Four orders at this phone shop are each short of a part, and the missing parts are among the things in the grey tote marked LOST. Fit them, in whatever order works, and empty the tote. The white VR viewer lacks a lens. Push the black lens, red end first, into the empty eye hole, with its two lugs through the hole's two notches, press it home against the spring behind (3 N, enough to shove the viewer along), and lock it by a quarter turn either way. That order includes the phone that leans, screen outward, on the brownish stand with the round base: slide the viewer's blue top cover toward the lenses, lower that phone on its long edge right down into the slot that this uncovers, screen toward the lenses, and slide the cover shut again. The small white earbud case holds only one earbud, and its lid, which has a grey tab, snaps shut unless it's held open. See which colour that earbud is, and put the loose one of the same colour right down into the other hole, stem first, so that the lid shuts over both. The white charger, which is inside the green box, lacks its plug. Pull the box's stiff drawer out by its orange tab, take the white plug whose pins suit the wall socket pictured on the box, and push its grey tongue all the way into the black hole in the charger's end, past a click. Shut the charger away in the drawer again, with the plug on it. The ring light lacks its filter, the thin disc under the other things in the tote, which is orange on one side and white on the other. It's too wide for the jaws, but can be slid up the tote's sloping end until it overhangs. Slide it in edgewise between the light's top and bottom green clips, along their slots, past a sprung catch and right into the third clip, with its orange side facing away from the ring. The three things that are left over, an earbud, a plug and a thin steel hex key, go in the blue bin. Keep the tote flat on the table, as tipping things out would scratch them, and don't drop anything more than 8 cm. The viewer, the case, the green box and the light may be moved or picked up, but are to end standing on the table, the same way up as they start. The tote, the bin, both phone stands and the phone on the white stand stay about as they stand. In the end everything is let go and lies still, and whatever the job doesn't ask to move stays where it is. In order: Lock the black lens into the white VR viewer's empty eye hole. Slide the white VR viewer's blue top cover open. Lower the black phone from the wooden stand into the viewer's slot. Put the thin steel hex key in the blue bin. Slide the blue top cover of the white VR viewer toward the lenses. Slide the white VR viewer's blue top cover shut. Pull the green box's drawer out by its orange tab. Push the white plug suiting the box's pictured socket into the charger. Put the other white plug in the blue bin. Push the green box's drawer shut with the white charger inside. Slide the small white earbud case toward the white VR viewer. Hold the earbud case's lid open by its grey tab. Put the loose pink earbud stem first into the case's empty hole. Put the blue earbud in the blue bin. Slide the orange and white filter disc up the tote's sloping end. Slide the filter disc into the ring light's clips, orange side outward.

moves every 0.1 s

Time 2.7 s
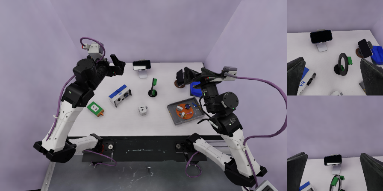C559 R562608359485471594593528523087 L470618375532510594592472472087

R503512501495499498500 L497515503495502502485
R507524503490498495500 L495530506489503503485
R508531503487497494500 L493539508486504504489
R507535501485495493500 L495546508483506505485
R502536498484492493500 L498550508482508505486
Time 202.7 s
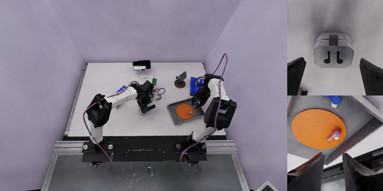C559 R597712363501600498579498439029 L505719364529595511535500406085

L498515498
L498520498
L497520497
L497519497
L498518498
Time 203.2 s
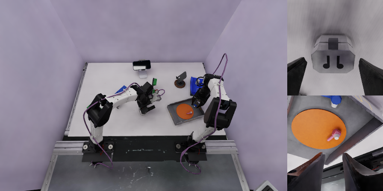C559 R597712363501600498579498439029 L505722364530595511535500406082

L498518498
L498517498
L498517498
L497518497
L497518497
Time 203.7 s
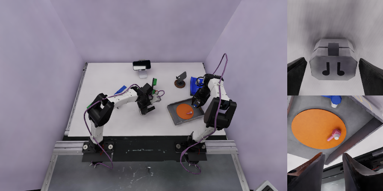C559 R597712363501600498579498439029 L505726364530595511535500406082

L497515497
L497512497
L497509497
L497509497
L496509496
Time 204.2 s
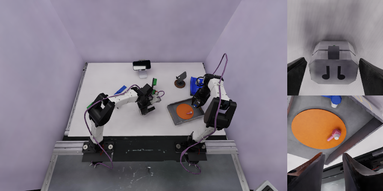C559 R597712363501600498579498439029 L506727364530595512535500406082

L496509496
L496507496
L498504498
hold
hold
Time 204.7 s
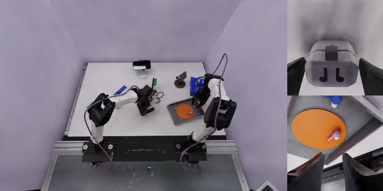C559 R597712363501600498579498439029 L505729363529595511535500406082

hold
hold
L500500499500500501460
L500500500500500501460
L500500500500500501460
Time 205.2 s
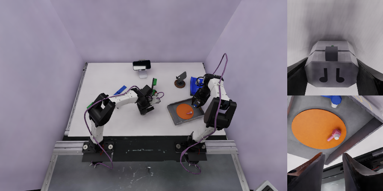C559 R597712363501600498579498439029 L505729363529595511535500406066

L500500500500500501460
L499500500500500501460
L499500500500500501460
L496494499
L493488498500499500490
L480488491
L467488483
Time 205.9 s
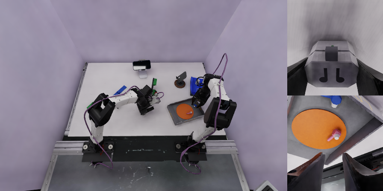C559 R597712363501600498579498439029 L504729362529595511535500406066

L468488483
L465488482
L465488486
L471488491502499498490
L469487489502499498490
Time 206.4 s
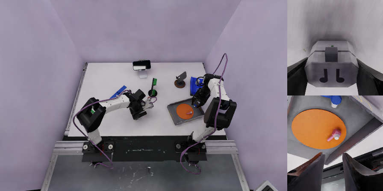C559 R597712363501600498579498439029 L491729353526596509535499406066

L474487491503500497490
L474488490503500496490
L477488492503500496490
L482490495503500495490
L485492496503500496490
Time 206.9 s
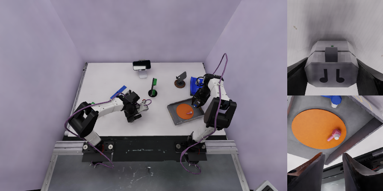C559 R597712363501600498579498439029 L482729348525596508535499406066

L490496499503500496490
L497498504503500495490
L500498506503499495490
L500497506503499495490
L500497506503499496490
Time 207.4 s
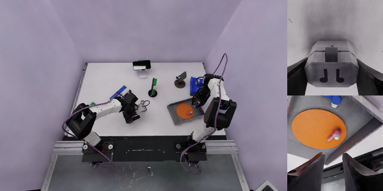C559 R597712363501600498579498439029 L480729346526596508535499406066

L500497506503499496516
L500497506503499496516
L500497506503499496516
L500496505502499497500
L501494504502500497500
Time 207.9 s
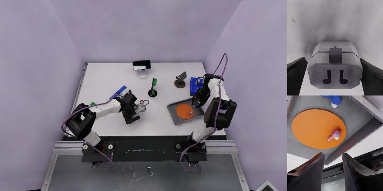C559 R597712363501600498579498439029 L480730348528596510536499407081

L502495502
L501497500
L499498498497501507500
L498499497495501514500
L497498497492501521500
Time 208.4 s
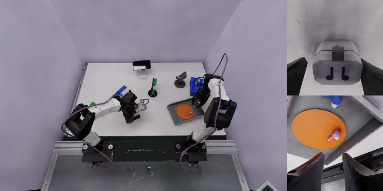C559 R597712363501600498579498439029 L481727349526596510535500406081

L495499496491500526500
L490501493489499529500
L486500491489498530500
L484499490489497531500
L483498489489497531500
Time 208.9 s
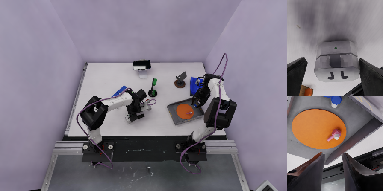C559 R597712363501600498579498439029 L483727350502600499533499405081

L482496489490497532500
L481495488490498532500
L482495489492498526500
L483495489494498520500
L484495489496498514500
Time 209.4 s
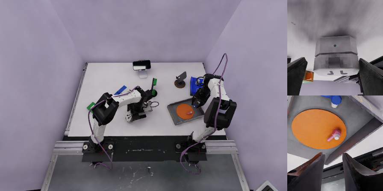C559 R597712363501600498579498439029 L482727349481598491534498406081

L487496492498499511500
L490497493498499510500
L492498494498499509500
L493498494498499508500
L495500496499500506500
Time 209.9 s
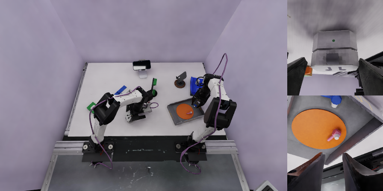C559 R597712363501600498579498439029 L480726348474596490535499406081

L496499497499500504500
L498499499
hold
hold
hold
hold
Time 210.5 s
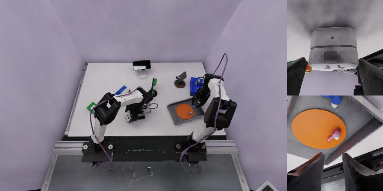C559 R597712363501600498579498439029 L479726347471595489535500406081

L501501501500500499460
L501501501500500499460
L501501501500500499460
L501501501500500499460
L501501501500500499460
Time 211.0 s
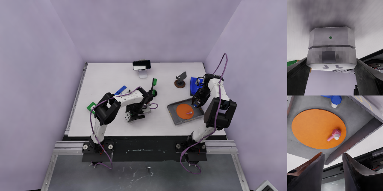C559 R597712363501600498579498439029 L479726347471595489535500406067

L501501501500500499460
L500498501504500492490
L499495501507499485490
L498493500510500479490
L499491501512500475490
L501490504513501473490
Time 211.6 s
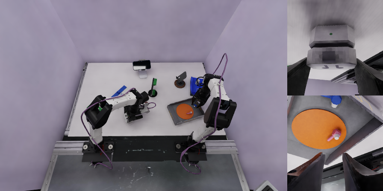C559 R597712363501600498579498439029 L476724346486599496536502407067

L504490505513501472490
L504491506514502472490
L505491505514502472490
L506492506514502472490
L507491507515502471490
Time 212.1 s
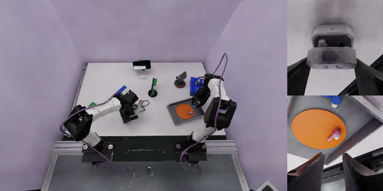C559 R597712363501600498579498439029 L474722344514599509538504408067

L508492508515503471490
L508491508516503471490
L509491508516503471490
L510490508517503470490
L510489508517504470490
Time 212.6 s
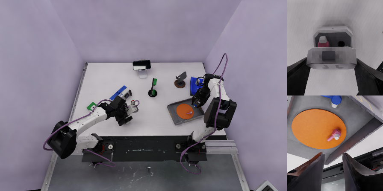C559 R597712363501600498579498439029 L471722343541588523542505409067

L510489508517504470490
L510490508517504471490
L509491507518505471490
L509491506518505471490
L508492504518505472490
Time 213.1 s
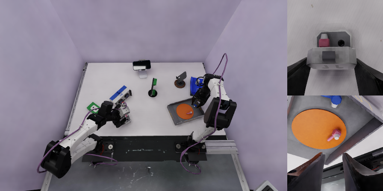C559 R597712363501600498579498439029 L470721343565566537545506411067

L507492503517505472490
L505493501517505473490
L506493500513505480490
L507493500509505487490
L507493500506504493490
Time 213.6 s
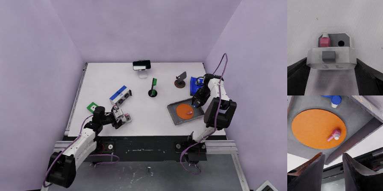C559 R597712363501600498579498439029 L469721344578545544546507411067

L506493500504504495490
L505493500504503495490
L505493500504503495490
L504494501504502496490
L503494502504502497490
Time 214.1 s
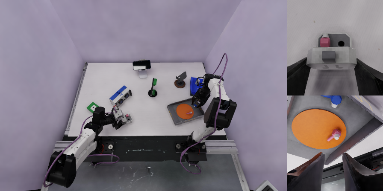C559 R597712363501600498579498439029 L471721343580542542544507410067

L502494502504501498490
L501495502503500499490
L500497502
L500499502
hold
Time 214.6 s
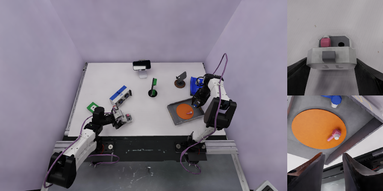C559 R597712363501600498579498439029 L471719343582539543543508410067

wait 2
L499501501
L498501501
L498501501
L499501501
hold
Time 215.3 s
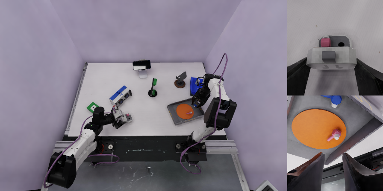C559 R597712363501600498579498439029 L471719344581540543544509411067

hold
hold
hold
hold
R499503498499507502500
R499506496498514503500
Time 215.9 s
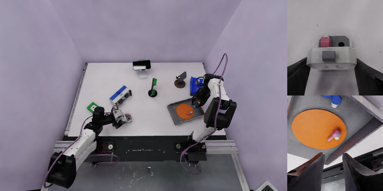C559 R597712364501600498578498438029 L471720344581540544544509411067

R498509494496520505500
R498512491495523506500
R498514489495525507500
R497514489495525507500
R497513491496525507500
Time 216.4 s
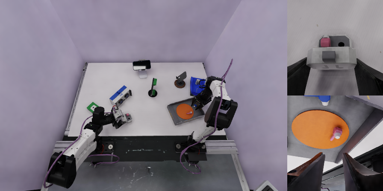C559 R596715361494600494560499420029 L471720344581540544544509411067

R497512494497525507500
R498509496498519505500
R498509497498518504500
R498509497498518504500
R498509496498516504500
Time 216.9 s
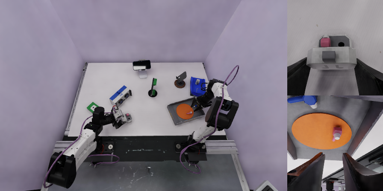C559 R595718359487599492541498409029 L471720344581540544544509411067

R498509495498518504500
R498509496498519505500
R498508496499517504500
R499505498500512503500
R499502499501507501500
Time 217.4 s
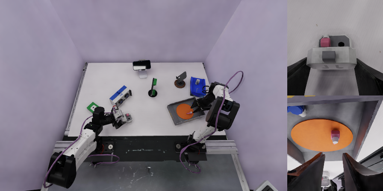C559 R595721358481598492525497403029 L471720344581540544544508411067

R499501500501504500500
hold
R499501498
hold
hold
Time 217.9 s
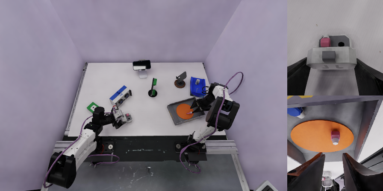C559 R595722357481598492522496403029 L471720344581540544544508411067

R501497500
R501498501
hold
hold
hold
R500509499500501501500
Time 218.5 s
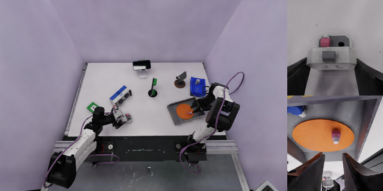C559 R595721358481598493521498402029 L471720344581540544544508411067

R501516498
R501520497500502501500
R502515499
R501514502
R501513503
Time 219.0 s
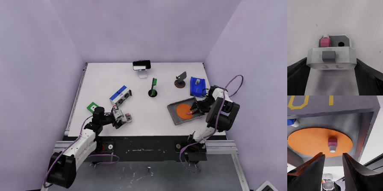C559 R595726356480598494520498402029 L471720344581540544544508411067

R500514502
R500514501
R500515500
R500516500
R500516500
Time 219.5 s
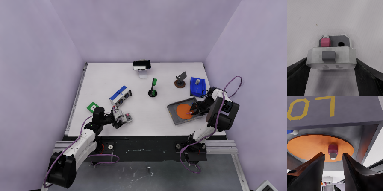C559 R595729357481598495520499402029 L471720344581540544544508411067

R500512500
R500509499
R500507499
R499506499
R499506498
